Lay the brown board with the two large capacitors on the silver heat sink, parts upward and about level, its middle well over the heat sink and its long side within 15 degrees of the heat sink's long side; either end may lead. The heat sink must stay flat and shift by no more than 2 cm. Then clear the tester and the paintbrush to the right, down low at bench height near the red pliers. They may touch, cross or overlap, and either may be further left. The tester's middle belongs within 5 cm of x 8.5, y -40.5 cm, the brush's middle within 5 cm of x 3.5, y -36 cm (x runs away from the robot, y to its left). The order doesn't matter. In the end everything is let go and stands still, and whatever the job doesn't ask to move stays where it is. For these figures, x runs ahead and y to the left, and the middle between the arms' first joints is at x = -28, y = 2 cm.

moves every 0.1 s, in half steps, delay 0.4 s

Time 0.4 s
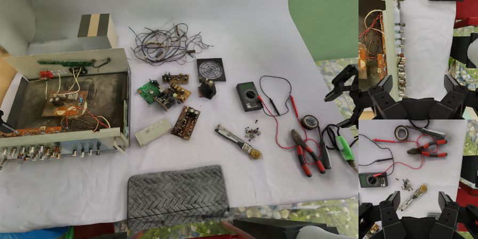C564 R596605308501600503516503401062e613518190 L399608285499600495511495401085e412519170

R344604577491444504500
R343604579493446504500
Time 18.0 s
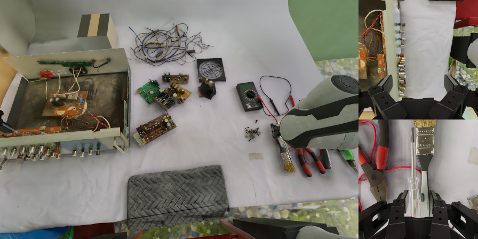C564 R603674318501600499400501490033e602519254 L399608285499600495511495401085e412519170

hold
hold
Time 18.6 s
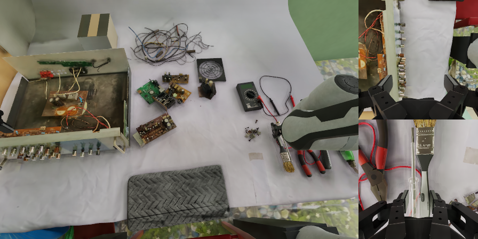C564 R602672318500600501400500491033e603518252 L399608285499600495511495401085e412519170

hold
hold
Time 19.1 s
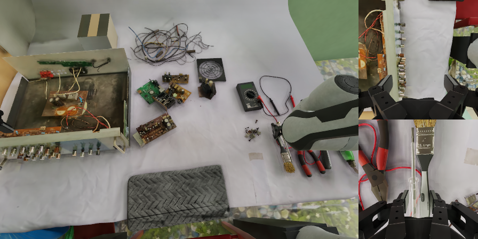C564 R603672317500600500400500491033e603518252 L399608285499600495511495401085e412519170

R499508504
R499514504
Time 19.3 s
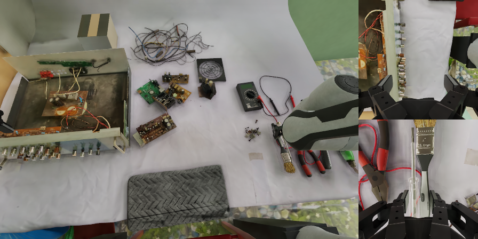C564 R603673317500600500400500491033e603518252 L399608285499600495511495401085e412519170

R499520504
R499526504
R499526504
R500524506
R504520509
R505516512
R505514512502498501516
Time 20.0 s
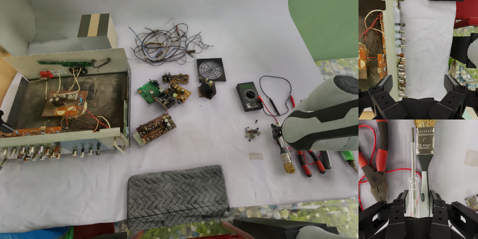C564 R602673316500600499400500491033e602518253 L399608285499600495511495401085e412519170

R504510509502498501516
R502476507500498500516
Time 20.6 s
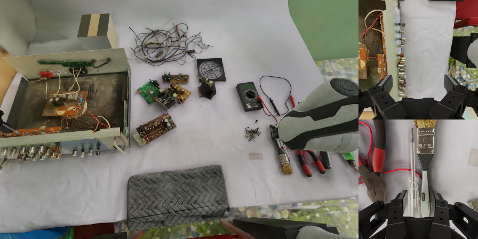C564 R603676317500600500400500491049e601519256 L399608285499600495511495401085e412519170

R486398477500504506523
R487430473499502504511
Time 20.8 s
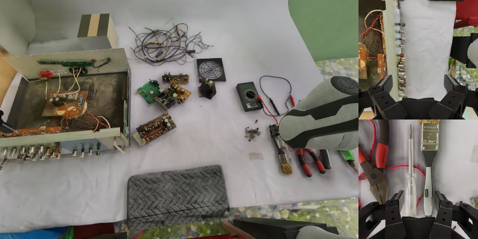C564 R604673319502600500401502489050e602518254 L399608285499600495511495401085e412519170

R493462469
R496482465
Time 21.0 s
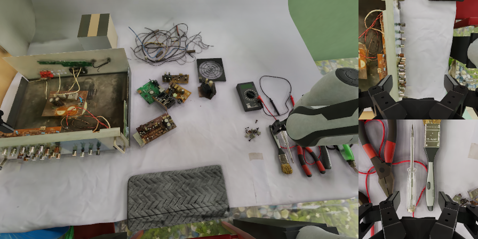C564 R604666321502600500401502489074e606516248 L399608285499600495511495401085e412519170

R499492466
R499492468
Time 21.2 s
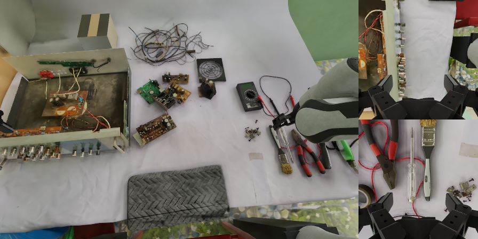C564 R603659322500600501401500490085e609514242 L399608285499600495511495401085e412519170

R498490470
R497488474
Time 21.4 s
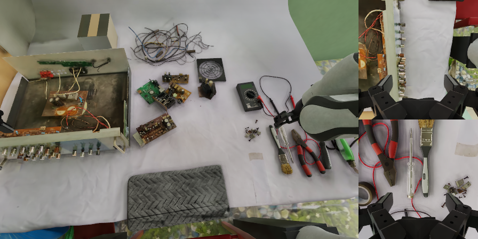C564 R603658322499600501401499489085e610514240 L399608285499600495511495401085e412519170

R495486482
R495488488
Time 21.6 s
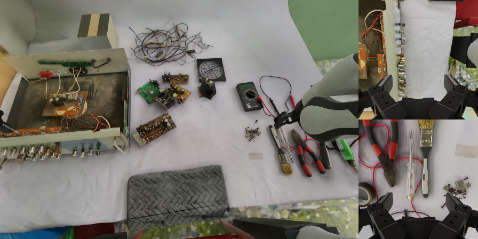C564 R603658321500600500401500489085e610513240 L399608285499600495511495401085e412519170

R497492495
hold
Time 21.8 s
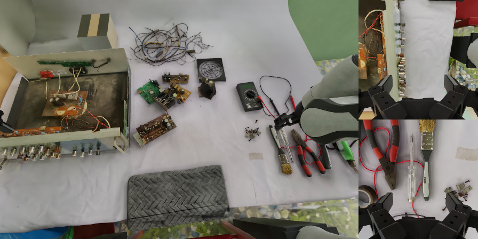C564 R603659319501600499401501490085e610513239 L399608285499600495511495401085e412519170

hold
R501506504
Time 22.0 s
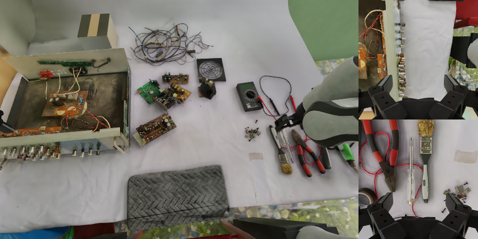C564 R603657317500600499400500490085e611513237 L399608285499600495511495401085e412519170

R501506504
R501506504
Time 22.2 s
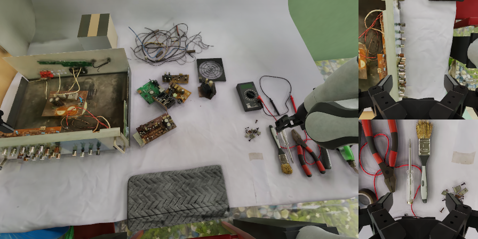C564 R602656317499600500400499490085e612513235 L399608285499600495511495401085e412519170

R501506504
R501506504
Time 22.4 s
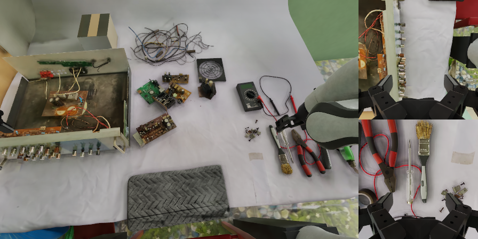C564 R602656317499600500400499490085e612513235 L399608285499600495511495401085e412519170

R501506504
R501506504
R501506504
R501504504
R500504506
R500500508
R500500508
R500498506
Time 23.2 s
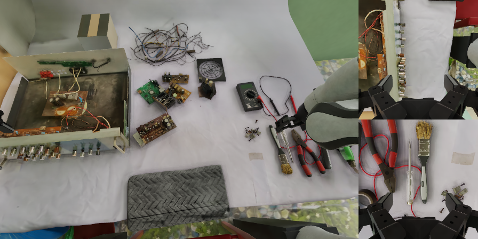C564 R602657317500600499400500490085e612513235 L399608285499600495511495401085e412519170

hold
hold
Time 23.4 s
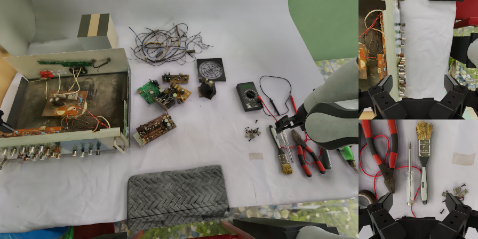C564 R603657317500600499400500490085e612513236 L399608285499600495511495401085e412519170

hold
hold
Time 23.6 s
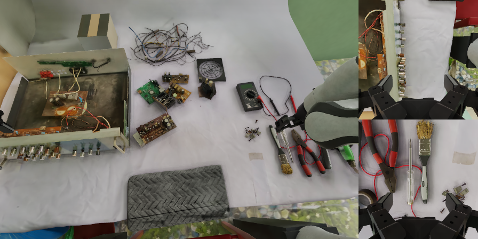C564 R603657317500600499400500490085e612513236 L399608285499600495511495401085e412519170

hold
hold
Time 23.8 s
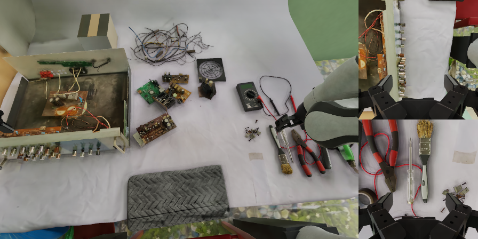C564 R603657318500600500400500490085e612513236 L399608285499600495511495401085e412519170

hold
hold
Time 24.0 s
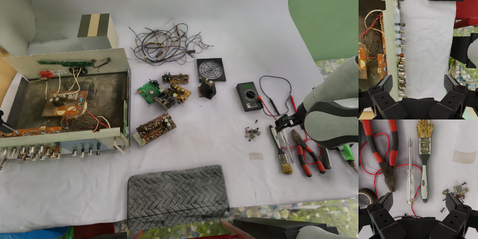C564 R602657318500600500400500490085e612513236 L399608285499600495511495401085e412519170

hold
hold
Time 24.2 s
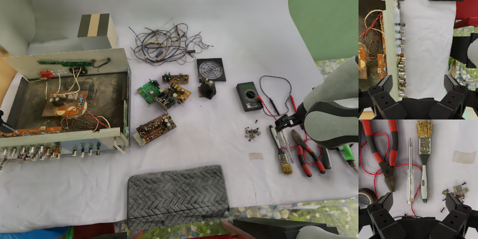C564 R602657318500600500400500490085e612513236 L399608285499600495511495401085e412519170

hold
hold
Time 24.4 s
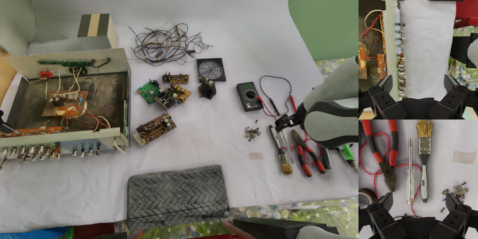C564 R602657318500600500400500490085e612513236 L399608285499600495511495401085e412519170

hold
hold
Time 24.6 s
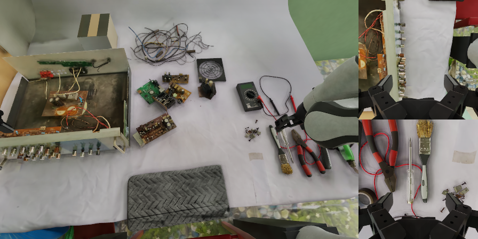C564 R602657318500600500400500490085e612513236 L399608285499600495511495401085e412519170

done
